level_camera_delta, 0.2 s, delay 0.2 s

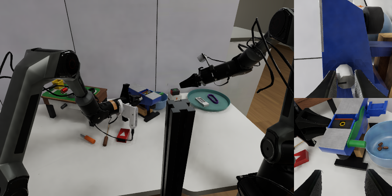R 154 313 656, -86 46 22, 40 34 85, 41. L -41 395 671, 66 17 73, -7 98 -16, 17. Camera 498, 0 50 87, 100 0 0

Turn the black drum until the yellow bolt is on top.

R500500500500500500501 L501500500499500500514
